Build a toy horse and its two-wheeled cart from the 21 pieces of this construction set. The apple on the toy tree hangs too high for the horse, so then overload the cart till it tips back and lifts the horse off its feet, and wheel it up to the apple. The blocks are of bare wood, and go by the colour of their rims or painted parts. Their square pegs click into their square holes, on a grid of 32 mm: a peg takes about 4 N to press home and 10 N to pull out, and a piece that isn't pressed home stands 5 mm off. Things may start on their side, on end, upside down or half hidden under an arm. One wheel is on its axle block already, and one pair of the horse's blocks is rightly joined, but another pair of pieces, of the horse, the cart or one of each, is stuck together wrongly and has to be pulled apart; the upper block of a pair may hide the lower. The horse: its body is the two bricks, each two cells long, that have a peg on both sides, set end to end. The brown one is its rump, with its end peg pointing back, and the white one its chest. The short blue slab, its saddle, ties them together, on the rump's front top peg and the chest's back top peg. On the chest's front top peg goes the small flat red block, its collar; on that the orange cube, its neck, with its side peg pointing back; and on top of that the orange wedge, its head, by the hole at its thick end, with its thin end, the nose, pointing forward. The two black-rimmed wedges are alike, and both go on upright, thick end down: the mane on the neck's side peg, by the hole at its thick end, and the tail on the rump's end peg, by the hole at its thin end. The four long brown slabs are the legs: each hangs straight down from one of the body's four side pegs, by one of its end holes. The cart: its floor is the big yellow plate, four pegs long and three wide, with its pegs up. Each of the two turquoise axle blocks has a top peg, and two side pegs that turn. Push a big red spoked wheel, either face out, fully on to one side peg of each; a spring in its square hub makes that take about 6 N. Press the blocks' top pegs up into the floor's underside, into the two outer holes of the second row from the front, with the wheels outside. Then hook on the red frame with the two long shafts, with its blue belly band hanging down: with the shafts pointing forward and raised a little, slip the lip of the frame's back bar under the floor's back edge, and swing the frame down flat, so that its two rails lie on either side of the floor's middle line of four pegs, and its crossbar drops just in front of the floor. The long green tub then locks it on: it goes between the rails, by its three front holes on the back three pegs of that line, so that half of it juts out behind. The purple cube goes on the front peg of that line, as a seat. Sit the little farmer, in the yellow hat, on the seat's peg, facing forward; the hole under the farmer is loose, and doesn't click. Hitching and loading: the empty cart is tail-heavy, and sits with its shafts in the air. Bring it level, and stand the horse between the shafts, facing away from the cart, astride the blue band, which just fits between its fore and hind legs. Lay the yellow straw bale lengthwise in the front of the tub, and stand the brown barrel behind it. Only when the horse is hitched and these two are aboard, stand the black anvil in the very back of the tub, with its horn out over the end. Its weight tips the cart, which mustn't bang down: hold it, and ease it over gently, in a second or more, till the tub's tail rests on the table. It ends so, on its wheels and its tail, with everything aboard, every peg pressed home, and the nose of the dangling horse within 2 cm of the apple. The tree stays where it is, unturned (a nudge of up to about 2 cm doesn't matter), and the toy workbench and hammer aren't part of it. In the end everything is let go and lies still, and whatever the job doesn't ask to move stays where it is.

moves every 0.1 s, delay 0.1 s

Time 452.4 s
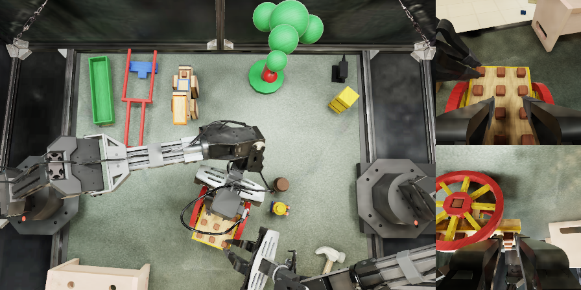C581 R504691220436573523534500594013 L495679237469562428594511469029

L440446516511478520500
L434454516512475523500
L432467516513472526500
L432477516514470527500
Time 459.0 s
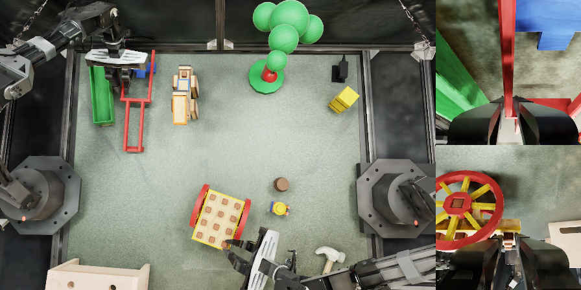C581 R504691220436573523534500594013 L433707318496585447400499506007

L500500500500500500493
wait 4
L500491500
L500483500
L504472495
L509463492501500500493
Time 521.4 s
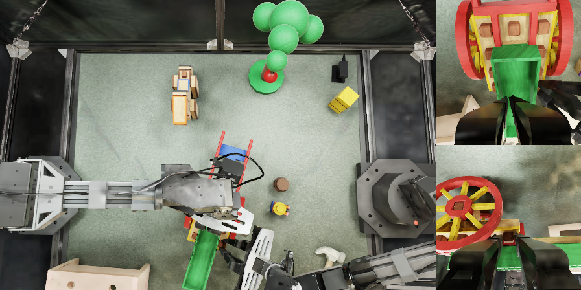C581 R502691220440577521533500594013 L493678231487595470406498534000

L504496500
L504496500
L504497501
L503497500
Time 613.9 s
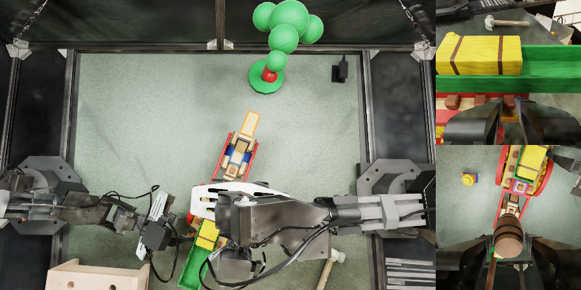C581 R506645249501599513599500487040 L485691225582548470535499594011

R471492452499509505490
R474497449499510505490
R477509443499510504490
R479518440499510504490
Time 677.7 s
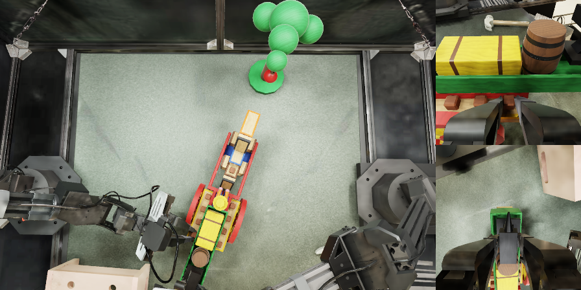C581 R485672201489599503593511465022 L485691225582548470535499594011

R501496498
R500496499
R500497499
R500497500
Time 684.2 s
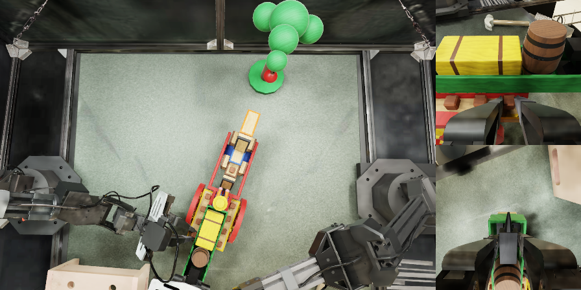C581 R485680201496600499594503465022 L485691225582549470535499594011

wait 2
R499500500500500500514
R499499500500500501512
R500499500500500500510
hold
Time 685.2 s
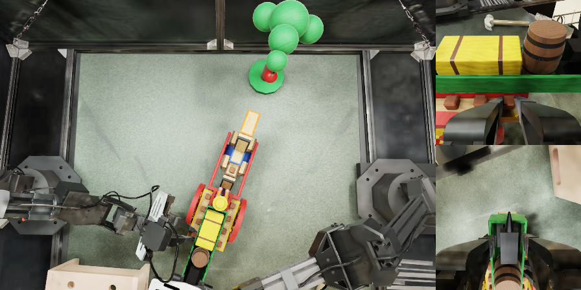C581 R485680201496600499594503465032 L485691225582549470535499594011

R499487500501500504500
R500482500502500505500
R500479498502499507500
R502481496502499507500
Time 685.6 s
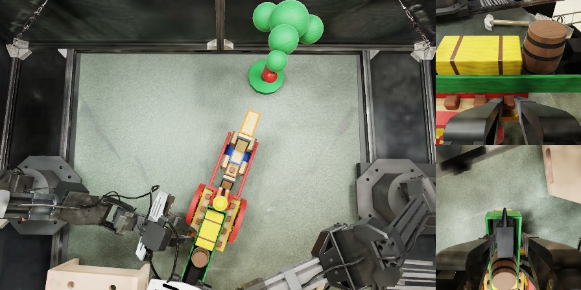C581 R484677202492600501593508465032 L485691225582549470535499594011

R504482496502500508500
R506482496502500508500
R505487495502499505500
R504493496
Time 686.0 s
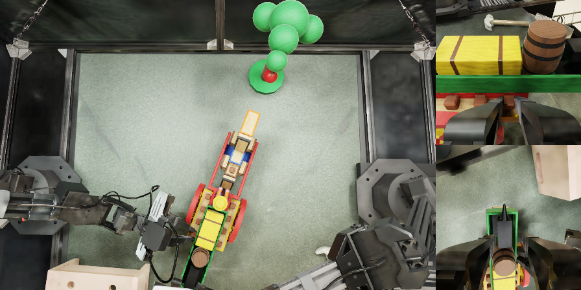C581 R484671201483599503592517466032 L485691225582549470535499594011

R503497497
R503498499
R503497498
R503498498
R502498498
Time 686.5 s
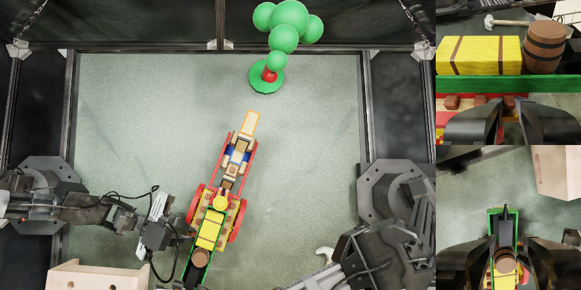C581 R485671201483599504592517466032 L485691225582549470535499594011

R501498497
hold
hold
hold
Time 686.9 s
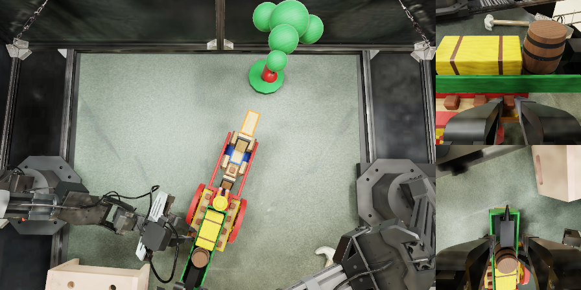C581 R485671201483598504593517466032 L485691225582549470535499594011

R507495498
R514491495
R525482496
R533478499500500499500
R545472513501500497500
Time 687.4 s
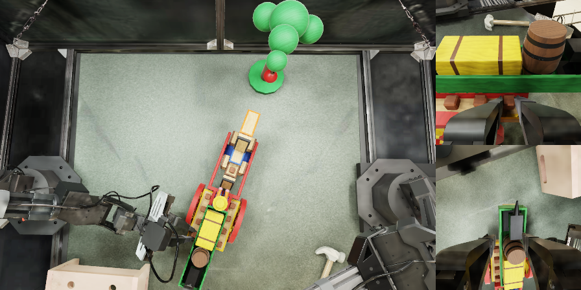C581 R493665200483598504592517466032 L485691225582549470535499594011

R554469525502500496500
R561473535502500496500
R563477538502500496500
R564485540502500496500
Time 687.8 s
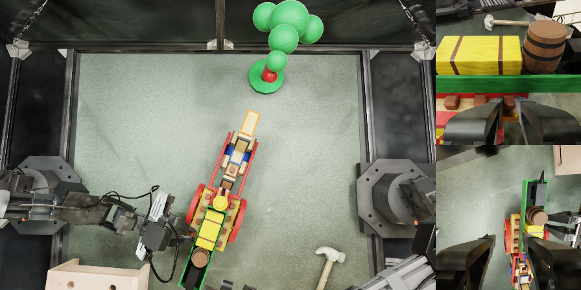C581 R514653209486599505593515466032 L485691225582549470535499594011

R565493540502500495500
R565502540502501494500
R566508540502501494500
R557515533503501494500
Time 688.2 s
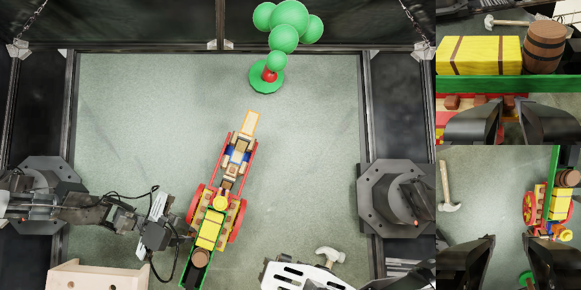C581 R538648222488599506593513466032 L485691225582549470535499594011

R547519527503500494500
R525518516502500494500
R509514508502500495500
R500512503502501496500
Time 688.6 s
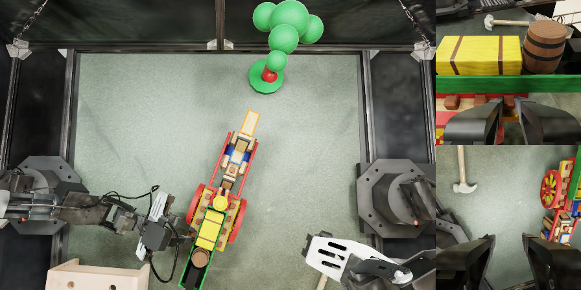C581 R551651228490599507594511467032 L485691225582549470535499594011

R498510502501500496500
R497510501501500496500
R497510501501500496500
R497509501502501497500
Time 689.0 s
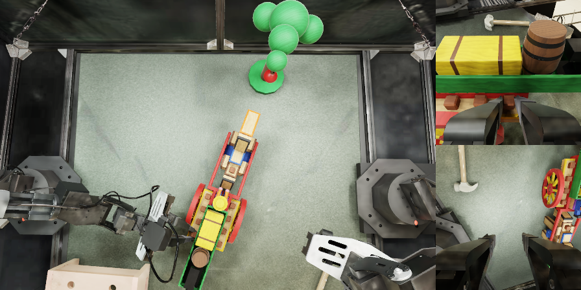C581 R551652228492599507594510467032 L485691225582549470535499594011

R498506501
R499503500
hold
hold
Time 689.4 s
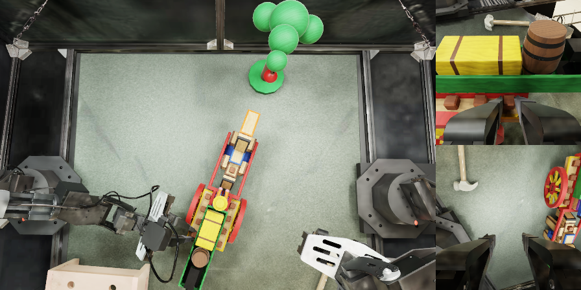C581 R550653228494599508594509467032 L485691225582549470535499594011

hold
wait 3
L500500500502500499490
L500501500
L500501499503501499490
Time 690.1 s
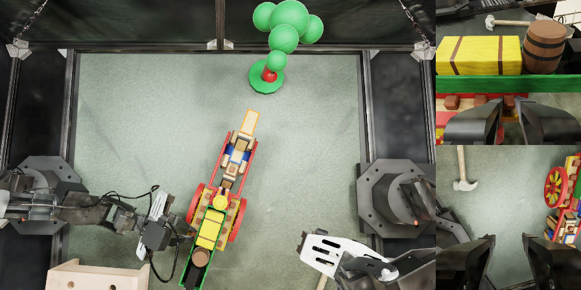C581 R550653228494599508594509466032 L485691226583548471534498594011

L499502497504501499490
L499502496505501498490
L498503495505501498490
L499503495505501498490
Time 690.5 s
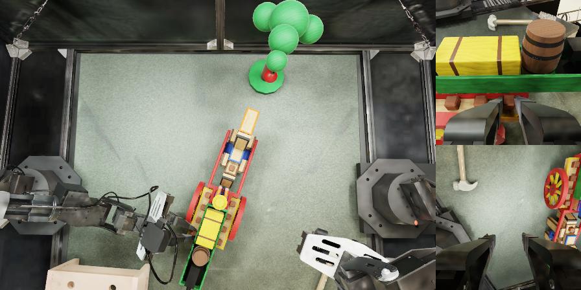C581 R550653228494599508594509466032 L485691226583548473534493594011

L499503495505501498490
L499505495506501498490
L499505495507501497490
L499504495507501497490
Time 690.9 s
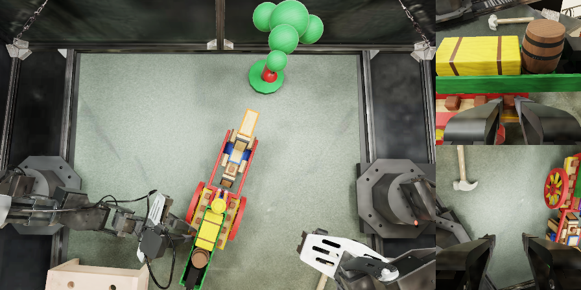C581 R550653228494599508594509466032 L485693226585548477534486593011

L498504495506501498490
L499504496506500498490
L499505496507501497490
L499505497507501497490
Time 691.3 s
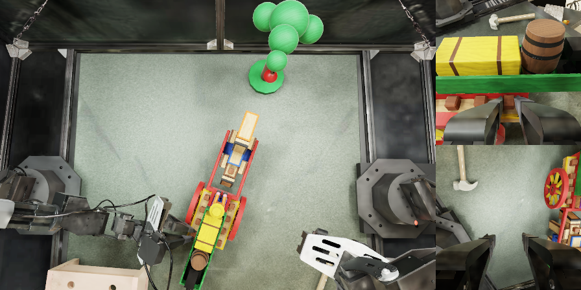C581 R550653228494599508594509466032 L485694225586547480533477592011

L500505498507501497490
L500505498507500497490
L500504498507500497490
L499504498507501498490
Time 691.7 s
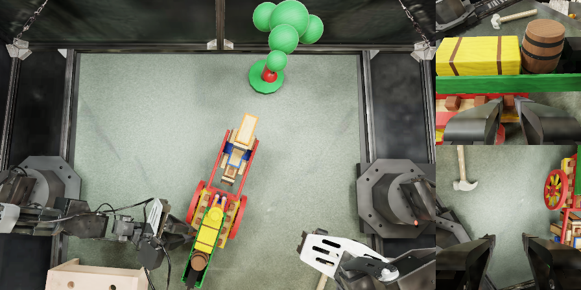C581 R550653228494599508594509466032 L485696225587546485532469589011

L499504498507501498490
L499504499507501498490
L499504499506501497490
L500503499506501497490
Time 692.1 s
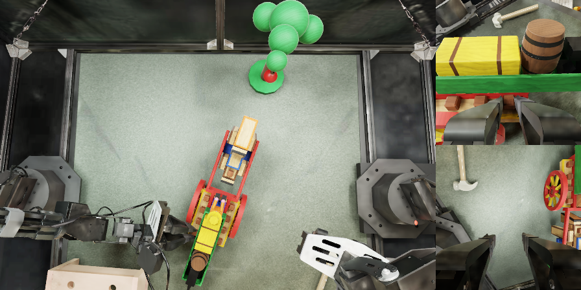C581 R550653228494599508594509466032 L485697226588545487532462587011

L500503500506500498490
L500504500505500498490
L501502499505501498490
L500502499504501498490
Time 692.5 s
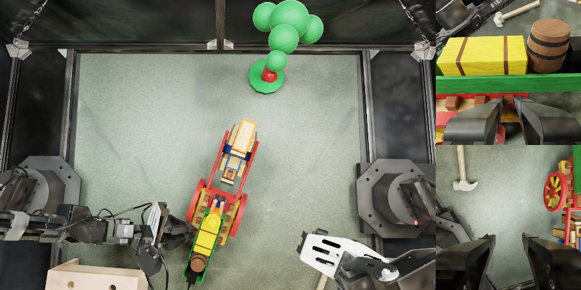C581 R550653228494599508594509466032 L485698226589544491531456584011

L500501499503501499490
L500500498503501499490
L499500498
L499500498
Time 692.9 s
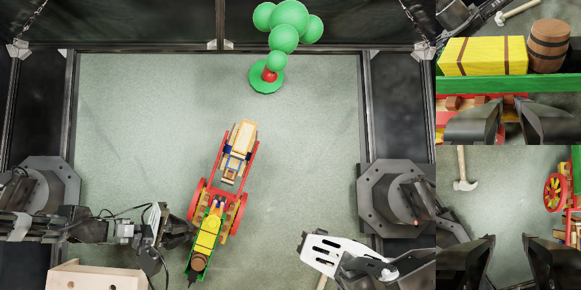C581 R550653228494599508594509466032 L485699227590544492530453583011

L500500498
hold
L499500498
hold
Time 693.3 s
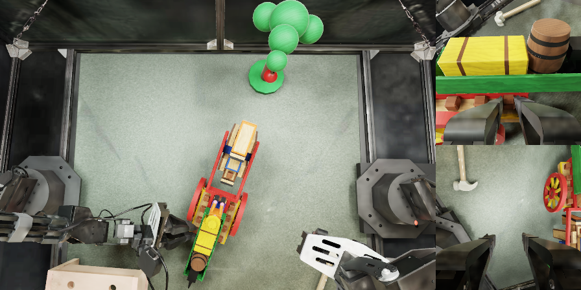C581 R550653228494599508594509466032 L485699227590543492530453583011

hold
hold
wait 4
L501500500501500499490
L500501500
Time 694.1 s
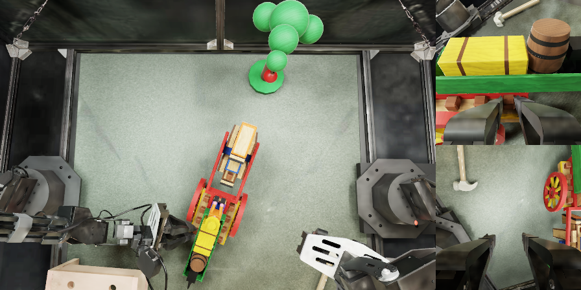C581 R550653228494599508594509466032 L485699226590543492531452582011

L500501500502500499490
hold
hold
L501500500502500499490
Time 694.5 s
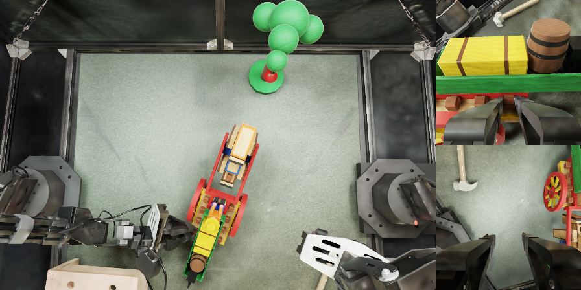C581 R550653228494599508594509466032 L485699226590543492530451582011

L501501501
L501501501
L501500503
L502500505
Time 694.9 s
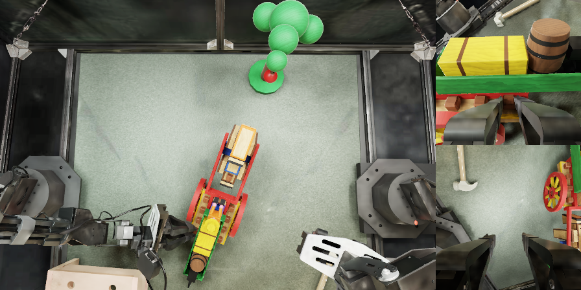C581 R550653228494599508594509466032 L485700226590542493530449581011

L503500508
L504500512
L504500515
L505501518
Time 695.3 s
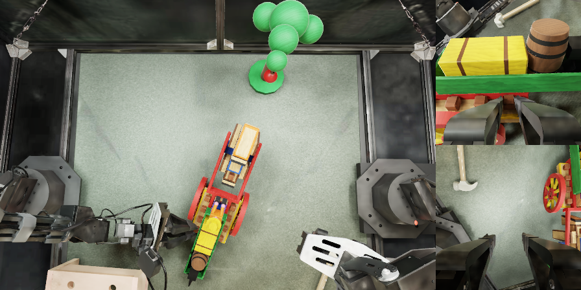C581 R550653228494599508594509466032 L486699228591541492531449580011

L505501519
L505501520500500501490
L506501521
L506501521
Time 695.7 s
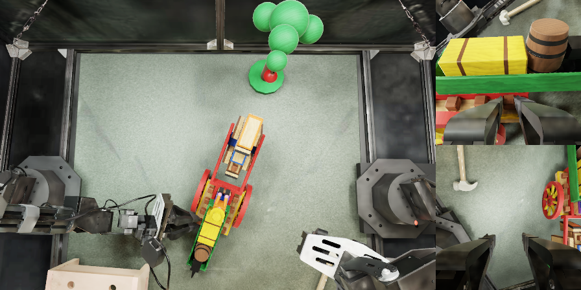C581 R550653228494599508594509466032 L488699234591542491532448579011

L507500521
L507500521
L508499521499499500490
L508500521
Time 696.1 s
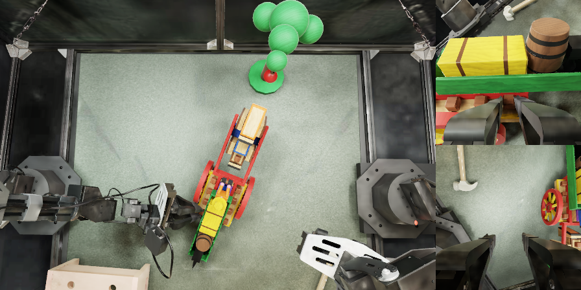C581 R550653228494599508594509466032 L489700239590542490533448579011

L509500520
L507499516
L507499514499499500490
L506499513
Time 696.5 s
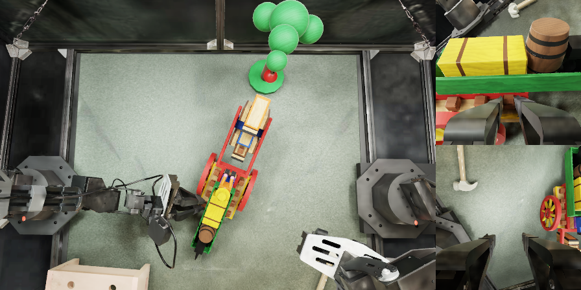C581 R550653228494599508594509466032 L491700243590542489533448579011

L507499514
L506500514
L506500513
L506499511
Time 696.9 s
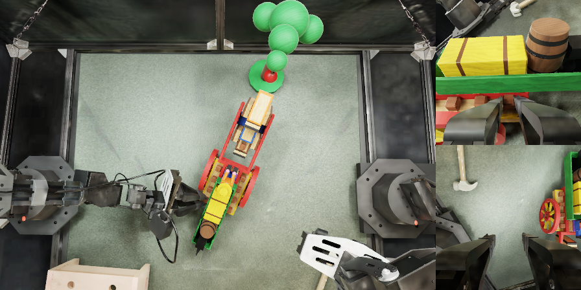C581 R550653228494599508594509466032 L492700246590542489534448579011

L505499510
L505499508
L505499507
L504500508
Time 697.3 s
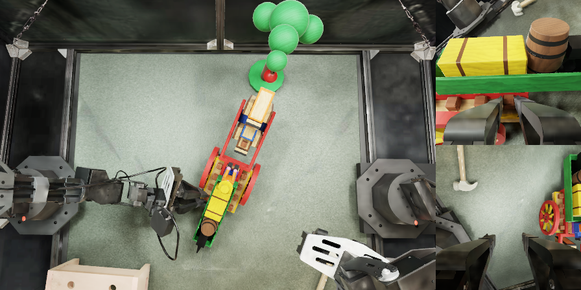C581 R550653228494599508594509466032 L492700247590542489534448578011

L504500506
L503500505
L503499505
L502500504
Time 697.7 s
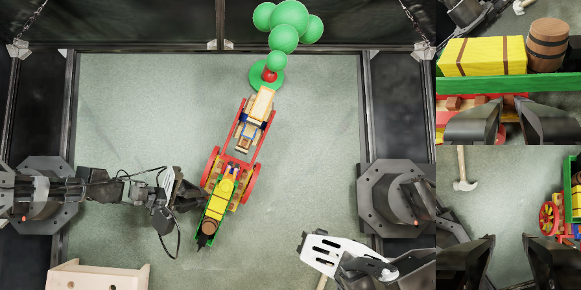C581 R550653228494599508594509466032 L493700248590542489533448579011

L502500503
L501499503
L501500501
hold
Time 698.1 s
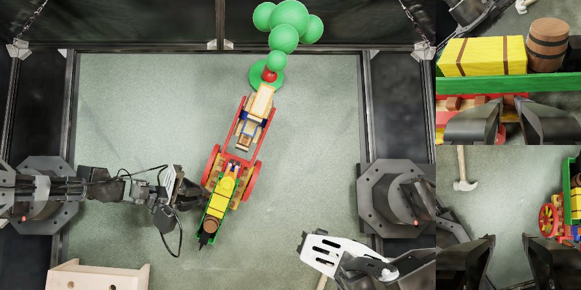C581 R550653228494599508594509466032 L493699249590542490533449579011

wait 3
L500500501
L500501502
L500501503501500500490
L501501502
L500501502502500499490
L500503501503500499490
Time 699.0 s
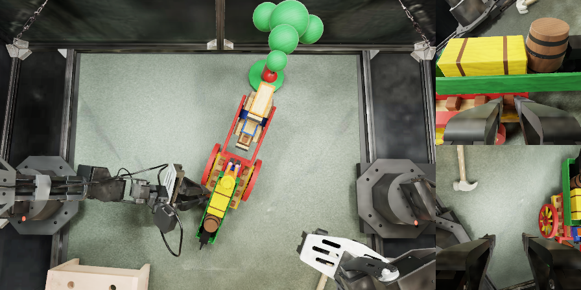C581 R550653228494599508594509466032 L494700249590541490532448579011

L500502500503501499490
hold
hold
hold
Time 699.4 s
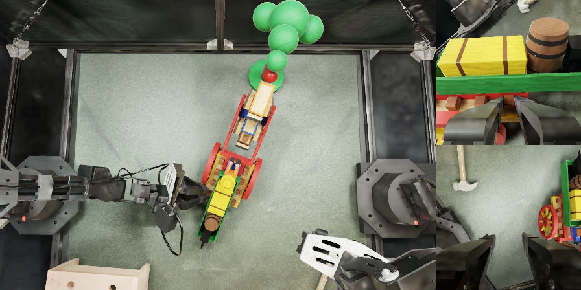C581 R550653228494599508594509466032 L494700250591541491531447579011

hold
hold
hold
L499501499
L499501499
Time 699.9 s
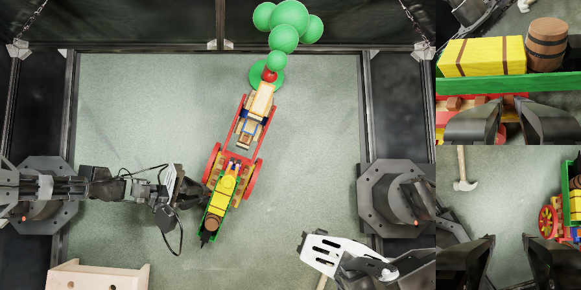C581 R550653228494599508594509466032 L494700250591541491532446578011

L499501499
L499502499
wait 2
L498500499
L497500499
L497500500500500500514
L498500500500500500507
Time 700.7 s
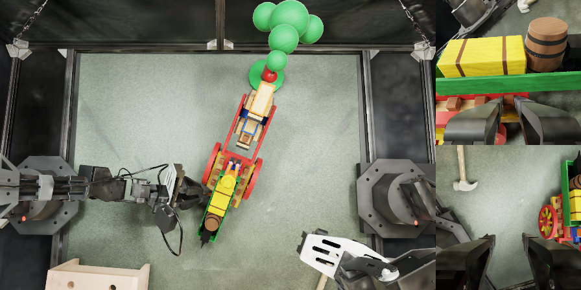C581 R550653228494599508594509466032 L494700250591540491532445578012

hold
L497502501
L497502500
L497502500
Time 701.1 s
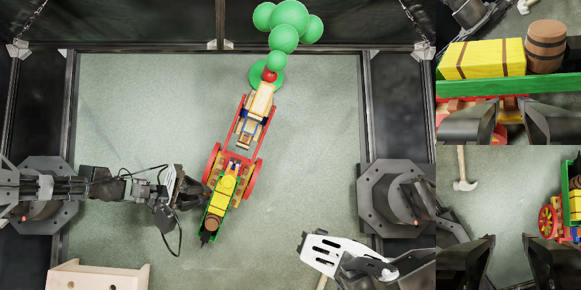C581 R550653228493599508594509466032 L494699250591540491532445577018

L498501501
hold
hold
hold
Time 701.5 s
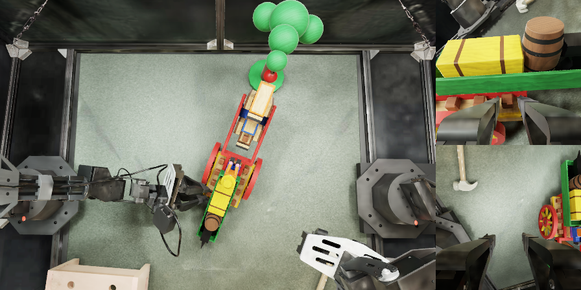C581 R550653228493599508594509466032 L493700250591540491532445577018

hold
L494494498
L488488497
L481482496
L477478494
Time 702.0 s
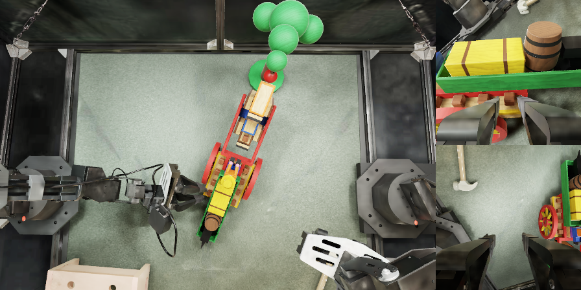C581 R550653228493599508594509466032 L491697250591540491532445577018

L474475511500494501500
L472473529500489501500
L476480554499482502500
L480489572499477504500
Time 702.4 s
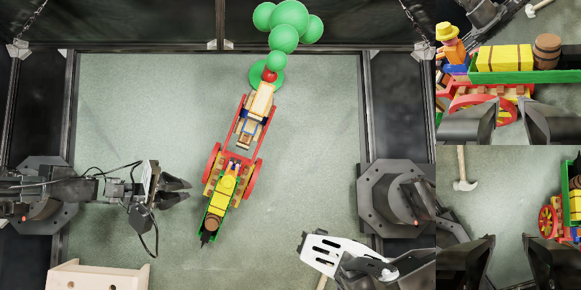C581 R550653228493599508594509466032 L481686257592540500524445580018

L489498582498474505500
L496504582497475505500
L506507582498477503500
L510512582497478503500
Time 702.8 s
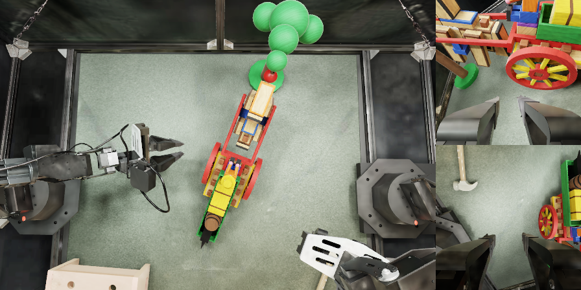C581 R550653228494599508594509466032 L479686284585545526502448586018

L513520579497480504500
L513525576498483504500
L512529562499487503500
L510531549499491502500
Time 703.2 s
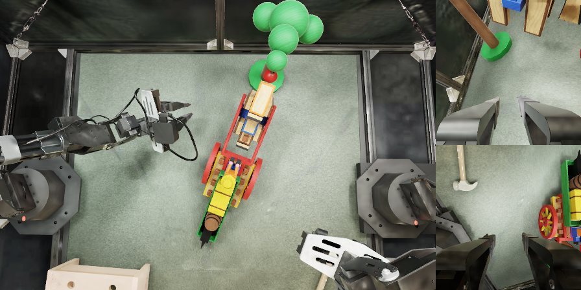C581 R550653228494599508594509466032 L482694309576550541486451586018

L507519528500495501500
L505507515
L504502506
L504500505
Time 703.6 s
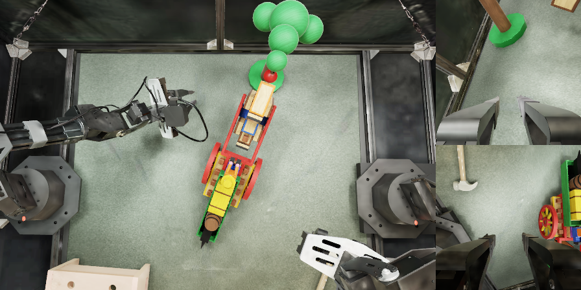C581 R550653228494599508594509466032 L483699315573552544483452586018

L503500505
L503499504
L501499503
hold
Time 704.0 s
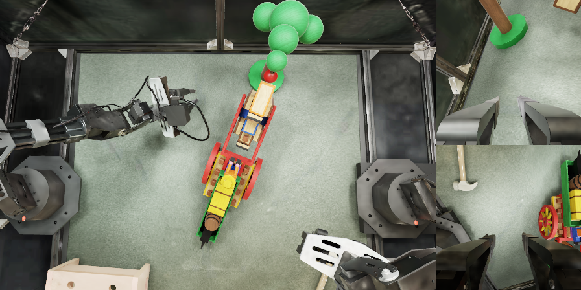C581 R550653228494599508594509466032 L484699316574551544483451586018

hold
hold
hold
hold
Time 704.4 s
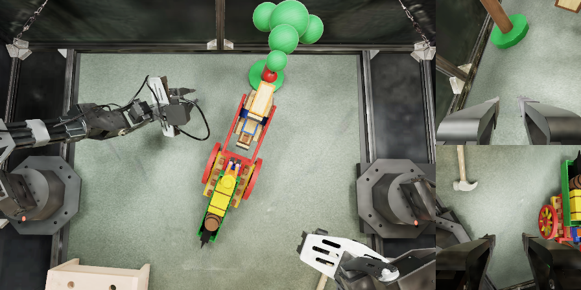C581 R550653228493599508594509466032 L484699316574551544482451586018

hold
hold
hold
hold
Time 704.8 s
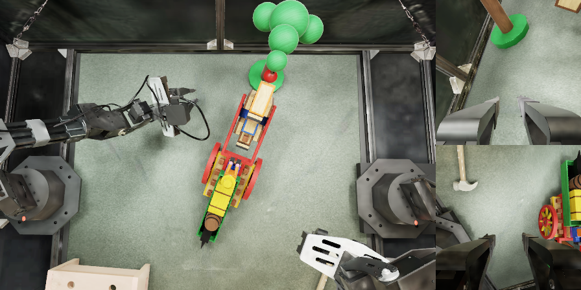C581 R550653228493599508594509466032 L484699316574551544482451585018

hold
hold
hold
hold
